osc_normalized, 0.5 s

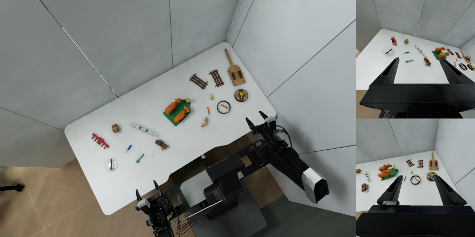R 194 -325 260, 95 -1 -30, -4 -99 -11, 75. L 136 314 239, 98 -5 -20, 1 -96 29, 95. Camera 119 148 1462, 20 -10 -98, -46 -89 0

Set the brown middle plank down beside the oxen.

[0.370, 0.089, -0.062, 0.059, 0.130, -0.008, -0.50, 0.191, -0.056, 0.080, -0.259, 0.129, 0.007, -1.00]
